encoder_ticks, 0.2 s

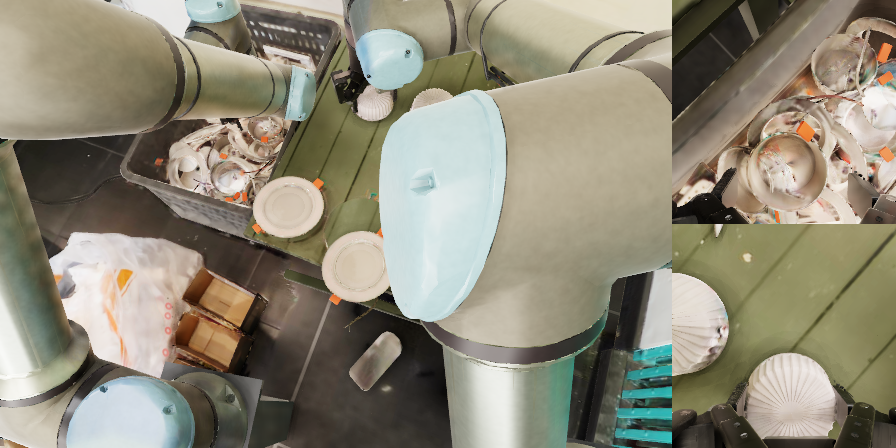R joints 111 -51 86 -125 -91 -7, 597 95 24, 0 0 -100, -48 88 0, 71. L joints 83 -54 109 -145 -91 -41, 586 332 -61, 0 0 -100, -58 82 0, 87. Camera 77 3 765, 34 15 -93, 18 -98 -9
3309,1462,3023,628,1015,1965,71,2994,1433,3285,395,1018,1577,87

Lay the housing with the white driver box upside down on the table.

3310,1467,3025,621,1016,1965,31,2994,1433,3285,395,1018,1577,88
